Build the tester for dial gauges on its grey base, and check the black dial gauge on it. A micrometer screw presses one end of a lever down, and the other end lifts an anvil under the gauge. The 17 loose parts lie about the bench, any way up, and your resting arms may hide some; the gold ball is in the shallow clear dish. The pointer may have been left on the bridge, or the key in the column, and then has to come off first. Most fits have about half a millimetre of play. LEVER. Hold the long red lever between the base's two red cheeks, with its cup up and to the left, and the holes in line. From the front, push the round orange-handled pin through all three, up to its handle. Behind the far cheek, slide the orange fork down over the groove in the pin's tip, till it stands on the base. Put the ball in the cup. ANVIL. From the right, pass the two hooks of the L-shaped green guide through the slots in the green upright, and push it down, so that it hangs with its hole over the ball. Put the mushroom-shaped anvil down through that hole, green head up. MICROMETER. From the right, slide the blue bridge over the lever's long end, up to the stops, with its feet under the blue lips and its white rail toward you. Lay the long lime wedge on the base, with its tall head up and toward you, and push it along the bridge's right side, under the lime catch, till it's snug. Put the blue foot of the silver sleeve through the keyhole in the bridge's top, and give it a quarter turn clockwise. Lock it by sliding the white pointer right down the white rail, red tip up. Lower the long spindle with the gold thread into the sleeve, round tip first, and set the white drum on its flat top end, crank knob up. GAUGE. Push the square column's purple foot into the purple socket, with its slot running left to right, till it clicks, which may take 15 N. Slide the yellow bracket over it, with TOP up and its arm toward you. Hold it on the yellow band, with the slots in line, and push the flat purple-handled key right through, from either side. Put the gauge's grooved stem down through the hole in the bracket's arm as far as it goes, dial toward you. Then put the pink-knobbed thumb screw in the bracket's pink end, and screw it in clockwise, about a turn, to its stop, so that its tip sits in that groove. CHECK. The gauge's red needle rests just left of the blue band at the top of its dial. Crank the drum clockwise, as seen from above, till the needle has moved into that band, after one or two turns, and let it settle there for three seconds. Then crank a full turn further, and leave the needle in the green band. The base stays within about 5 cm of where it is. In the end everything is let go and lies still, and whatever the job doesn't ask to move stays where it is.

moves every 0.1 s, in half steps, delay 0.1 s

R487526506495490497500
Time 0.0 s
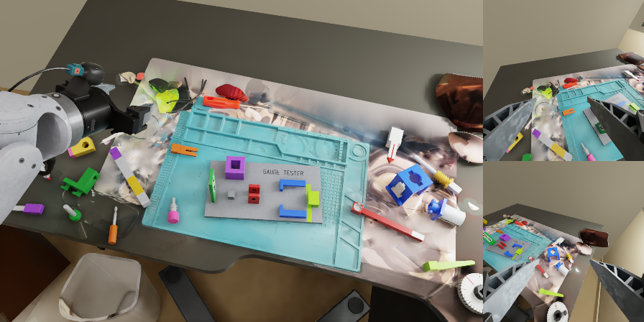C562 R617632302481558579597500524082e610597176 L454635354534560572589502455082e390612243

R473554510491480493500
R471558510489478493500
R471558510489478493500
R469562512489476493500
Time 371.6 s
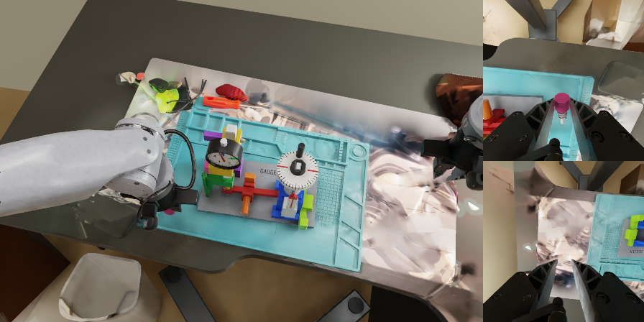C562 R591661326501600501401501517022e608562258 L464686324508599507402506520022e401588280

L506452527503534494490
L506454525503534494490
L505456524501534492490
L503464522501534492490
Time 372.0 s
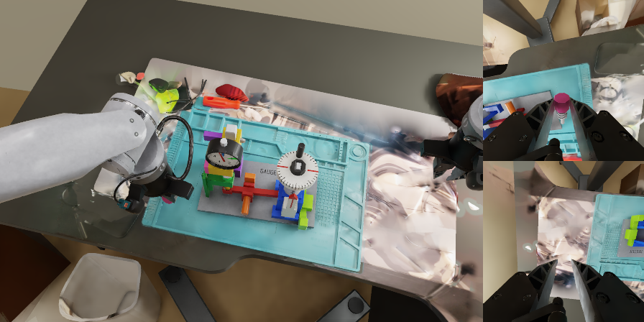C562 R591661326501600501401501517022e608562258 L465678327514599503412511546021e400585279

L503472524501534492490
L503476520499534492490e521438517
L497474523501536496490
L497472525503536495490
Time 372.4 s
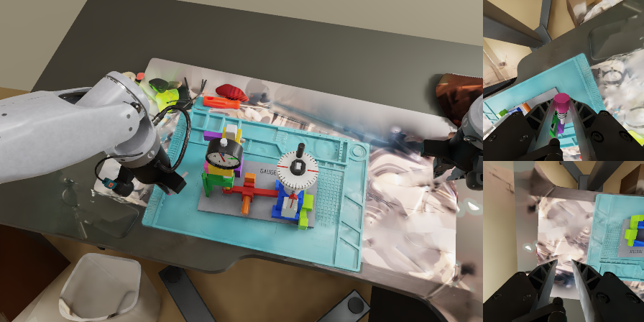C562 R591661326501600501401501517022e608562258 L466673330520598498428516567021e402580280

L501476520501536494490
L500478518499536494490e529456518
L503476520499536494490e538444523
L497476523502536498490
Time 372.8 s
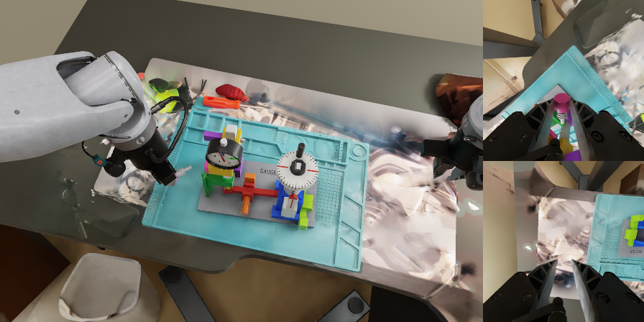C562 R591661326501600501401501517022e608562258 L467669332524597490449521584021e406573283

L499478520501536496490
L500488518499536494490
L500494518499536494490
L500500516501536494490e538486525
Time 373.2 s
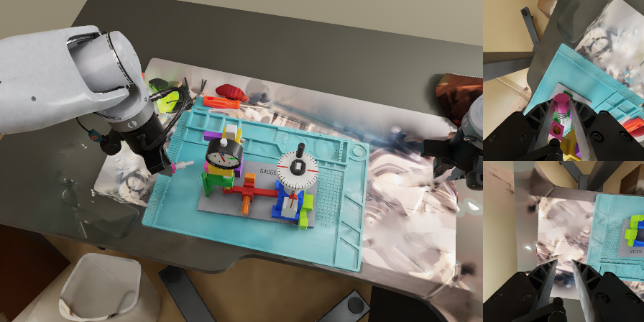C562 R591661326501600501401501517022e608562258 L467667335525595483475523594021e413568288

L500502516499536494490e538490525
L498500516499536496490
L500502518499536494490
L508502511499528496490
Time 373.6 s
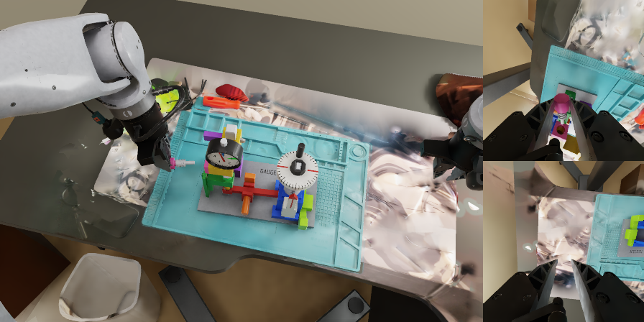C562 R591661326501600501401501517022e608562258 L467667337524594475501525597021e419567292

L516500510502518498490
L519496505501514496490
L517496506501514496490
L517498506500514498490
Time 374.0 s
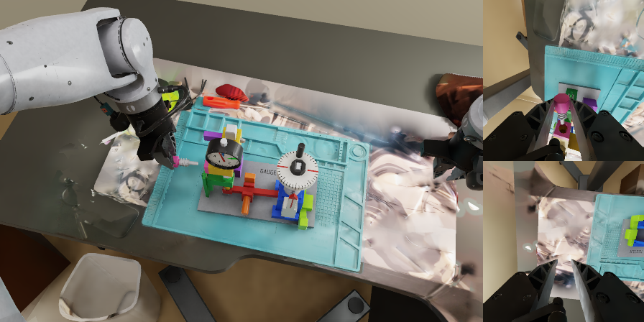C562 R591661326501600501401501517022e608562258 L469668338523593473513525596021e423568295

L515498504500510498490
L509498505
L505498503
L505496503
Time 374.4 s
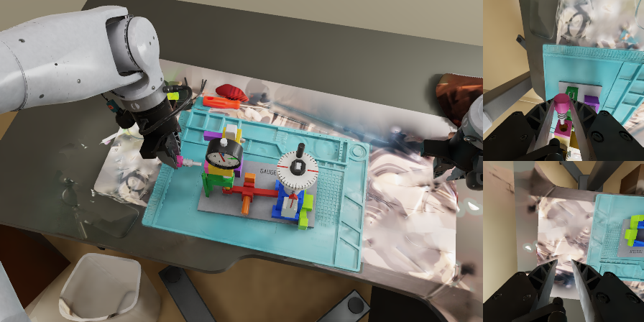C562 R591661326501600501401501517022e608562258 L470668338522593471516525595021e424568296

L505496503
L505496503
L503496504
hold
hold
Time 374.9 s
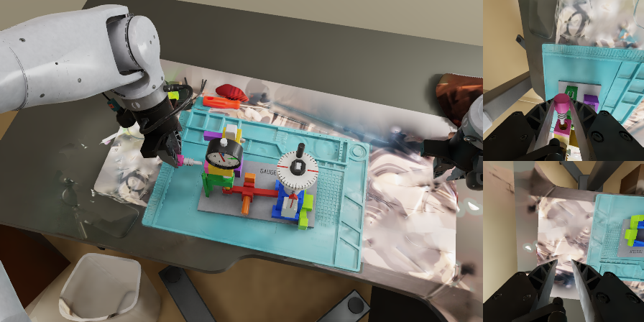C562 R591661326501600501401501517022e608562258 L471667339522593472517525595021e424568296

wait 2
L504502499
L506502499501498496490
L510502499
L512502496
L514502496
L516502496
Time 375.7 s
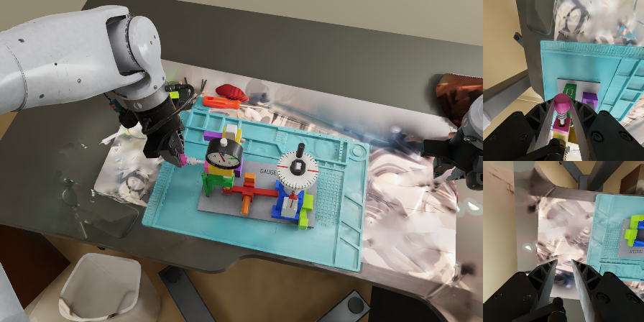C562 R591661326501600501401501517022e608562258 L473667339524593473517524596021e424568296

L516502496
L516502496
L514502496
L514502496
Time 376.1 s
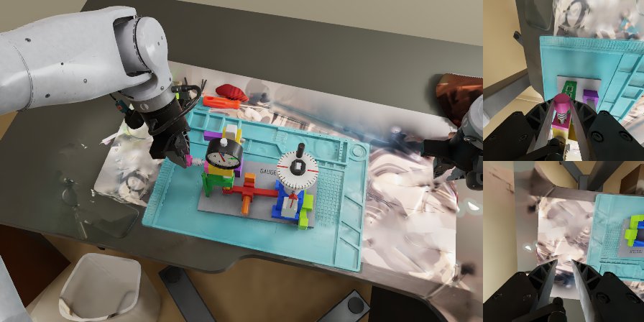C562 R591661326501600501401501517022e608562258 L475667338524593473517524596021e425568297

L514502496
L516502496
L516502496
L515500494
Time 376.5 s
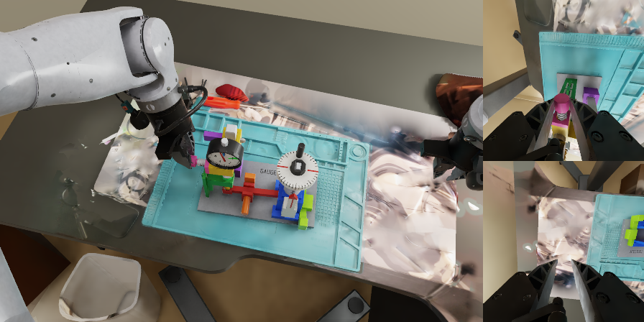C562 R591661326501600501401501517022e608562258 L478668338524593473516524596021e426568297

L500500500
L500500500500500500490
hold
hold
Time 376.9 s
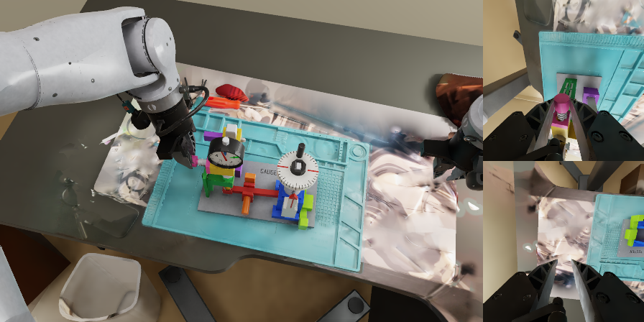C562 R591661326501600501401501517022e608562258 L478668338523593473516524596021e426568297

hold
hold
L497500494498496500490
L495500491494492499490
L495500493496494499490
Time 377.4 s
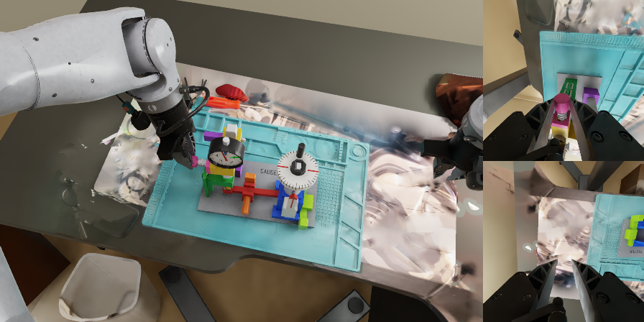C562 R591661326501600501401501517022e608562258 L478667337525593472514525596021e426568297

L494502499
L496502499
hold
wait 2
L504502499
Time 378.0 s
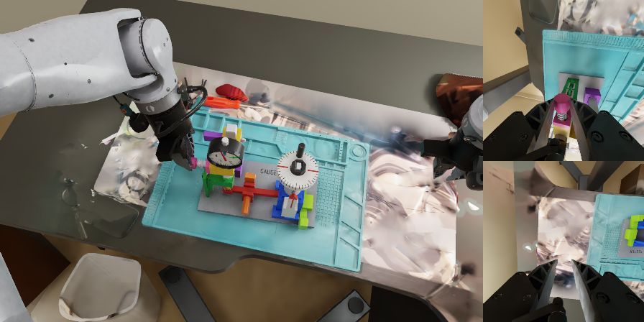C562 R591661326501600501401501517022e608562258 L477667337525593472513526596021e426568297

L510500499
L510500499
L512500498
L518500498
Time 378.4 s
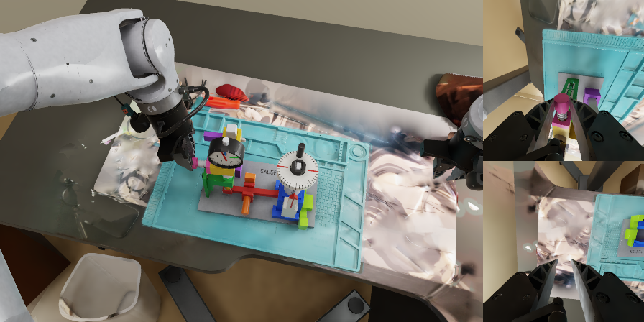C562 R591661326501600501401501517022e608562258 L478668337524593472512526596021e426568297

L516500496
L500500500500500500490
L500500500
hold
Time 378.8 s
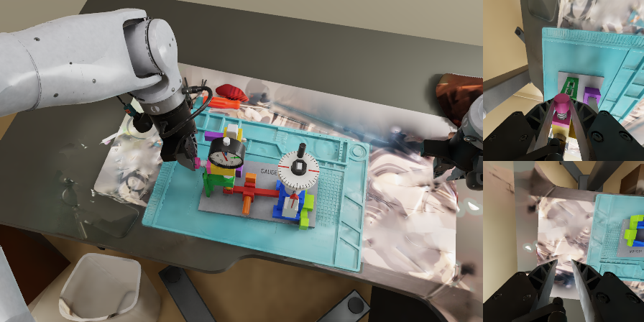C562 R591661326501600501401501517022e608562258 L479668337524593472512526596021e425568296

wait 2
L502500502516506496490
L501500504529510494490
L500498502537508491490
L500498500537504493490
L502498498537500493490
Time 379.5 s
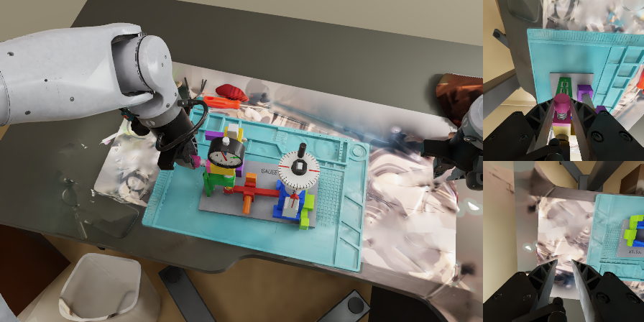C562 R591661326501600501401501517022e608562258 L479668339527596495518501598021e417566290

L502498498537500493490
L502498498537500493490
L502498498537500493490
L502498498537500491490
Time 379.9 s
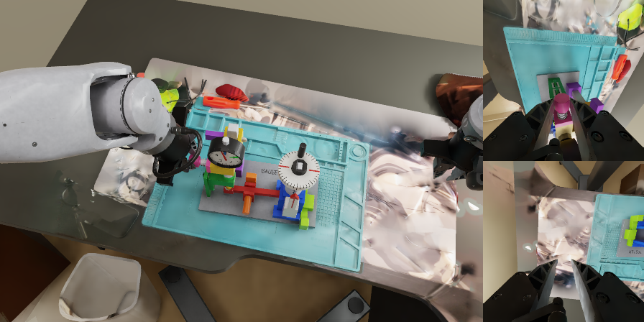C562 R591661326501600501401501517022e608562258 L479668340531592522517472594021e407567282

L502498498535500491490
L499500496535498493490
L499500496537498493490
L501500494537500493490
